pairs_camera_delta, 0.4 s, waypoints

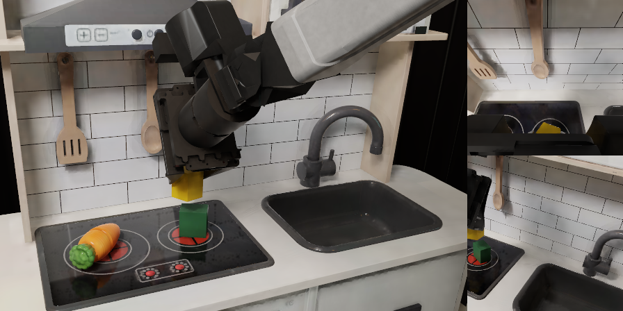R -61 27 651, -37 22 90, 91 -10 40, 35. Camera 358, 4 -93 -37

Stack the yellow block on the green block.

position x=+3 y=+1 z=+13 rotation rx=+1.5 ry=-1.0 rz=+0.0 grip=-6
